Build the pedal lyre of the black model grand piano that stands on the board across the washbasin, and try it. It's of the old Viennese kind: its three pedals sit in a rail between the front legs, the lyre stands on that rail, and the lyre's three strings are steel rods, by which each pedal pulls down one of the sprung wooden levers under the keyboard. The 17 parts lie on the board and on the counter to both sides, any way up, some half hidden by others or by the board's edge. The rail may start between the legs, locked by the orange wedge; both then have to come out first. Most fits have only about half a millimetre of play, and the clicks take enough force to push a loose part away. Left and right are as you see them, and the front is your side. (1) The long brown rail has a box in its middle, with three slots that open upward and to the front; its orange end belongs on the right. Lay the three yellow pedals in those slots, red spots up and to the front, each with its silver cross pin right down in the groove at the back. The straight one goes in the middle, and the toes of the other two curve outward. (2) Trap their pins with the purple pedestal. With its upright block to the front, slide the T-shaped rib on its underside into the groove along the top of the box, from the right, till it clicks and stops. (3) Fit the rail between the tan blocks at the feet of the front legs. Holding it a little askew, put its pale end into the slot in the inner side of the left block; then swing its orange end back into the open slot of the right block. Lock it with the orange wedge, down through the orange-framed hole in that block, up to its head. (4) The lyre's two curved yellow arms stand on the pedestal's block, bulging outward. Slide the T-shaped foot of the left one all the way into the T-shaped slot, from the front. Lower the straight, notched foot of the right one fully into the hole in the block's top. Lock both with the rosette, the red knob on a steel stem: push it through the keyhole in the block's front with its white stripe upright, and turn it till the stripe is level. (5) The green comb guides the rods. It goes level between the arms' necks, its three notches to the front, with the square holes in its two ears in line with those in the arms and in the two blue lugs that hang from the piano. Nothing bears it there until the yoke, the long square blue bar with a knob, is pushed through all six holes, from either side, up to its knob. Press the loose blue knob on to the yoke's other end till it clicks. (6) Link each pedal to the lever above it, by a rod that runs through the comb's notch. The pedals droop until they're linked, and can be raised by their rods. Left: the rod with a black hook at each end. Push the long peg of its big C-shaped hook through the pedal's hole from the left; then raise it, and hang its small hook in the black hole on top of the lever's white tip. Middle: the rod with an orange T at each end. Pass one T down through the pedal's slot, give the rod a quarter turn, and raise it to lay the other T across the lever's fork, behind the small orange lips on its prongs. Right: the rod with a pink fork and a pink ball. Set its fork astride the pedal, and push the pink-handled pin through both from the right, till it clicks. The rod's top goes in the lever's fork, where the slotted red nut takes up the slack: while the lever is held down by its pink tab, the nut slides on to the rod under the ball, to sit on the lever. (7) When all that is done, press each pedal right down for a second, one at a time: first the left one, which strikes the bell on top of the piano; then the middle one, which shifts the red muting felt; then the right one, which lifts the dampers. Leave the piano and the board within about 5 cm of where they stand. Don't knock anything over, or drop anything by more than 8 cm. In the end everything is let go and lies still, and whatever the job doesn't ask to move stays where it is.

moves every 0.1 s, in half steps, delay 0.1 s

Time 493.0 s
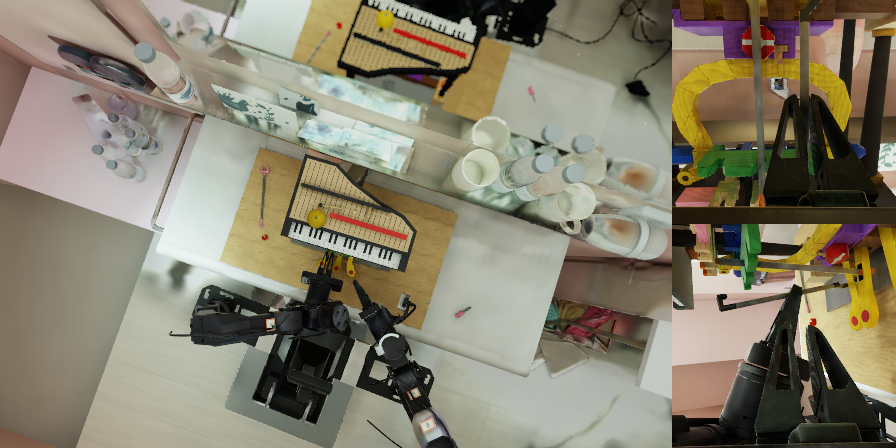C588 R511772224452521585522597488008 L494778244521542588403501523005

L499480506492502501496
L501480508490502501496
L501482510488500501496
L501486510488500501496
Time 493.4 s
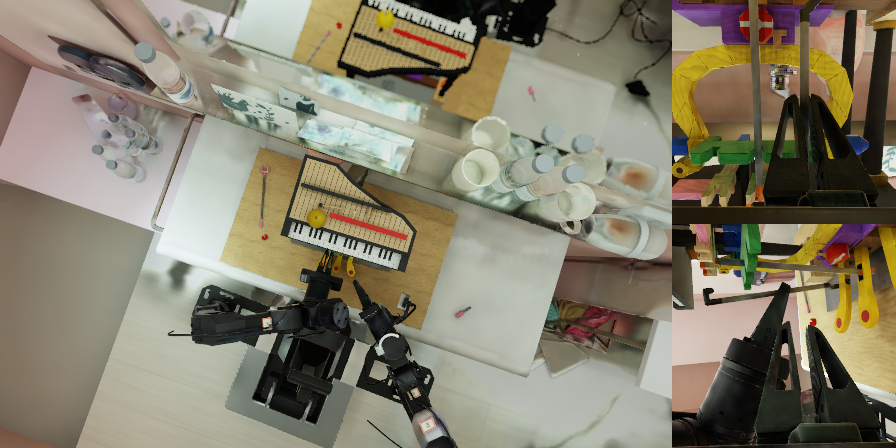C588 R511772224452521585522597488008 L494775245522548585403502524005

L501488508490500501496
L501492506
L500496504
hold
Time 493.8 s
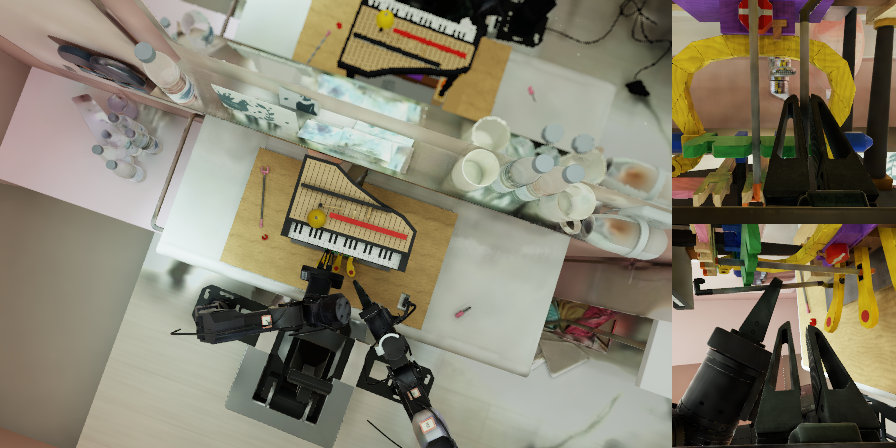C588 R511772224452521585522597488008 L495773246521552583403502524005

hold
hold
L501498506492500501496
L501500510486502504496
L501498512484502504496
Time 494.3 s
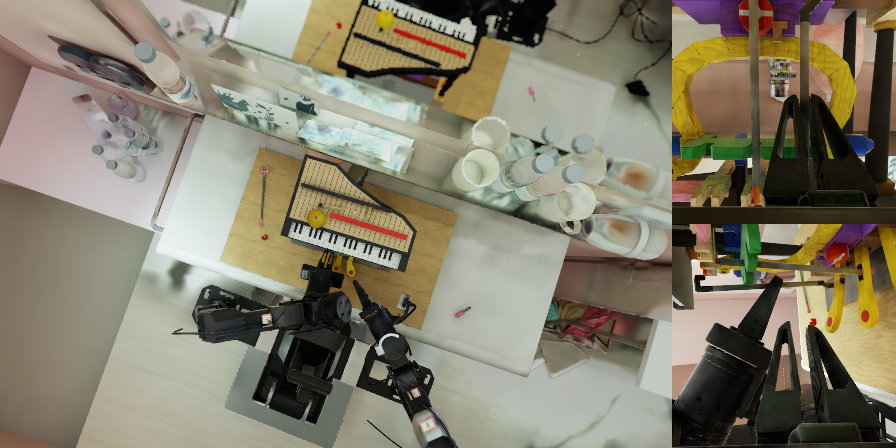C588 R511772224452521585522597488008 L495774246521555581403502524005

L501496512484502504496
L501498508490500503496
L498498504
hold
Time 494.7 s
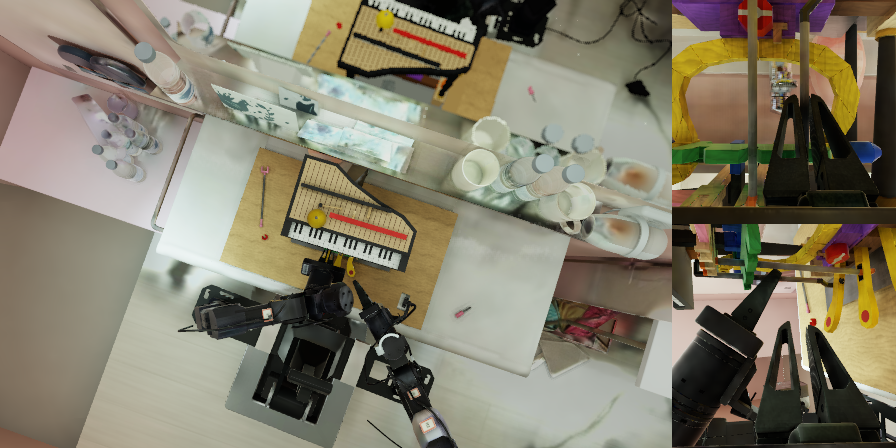C588 R511772224452521585522597488008 L495773248521562576403502525005

hold
hold
L498502500
L498502498502500500496
L500508498
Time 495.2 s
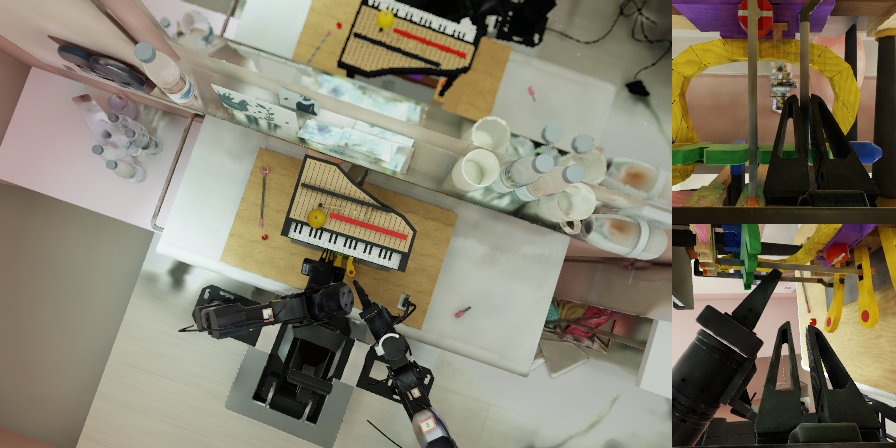C588 R511772224452521585522597488008 L495774248520562576403501525005

L498508500
L498506500
L498508500
L498506500
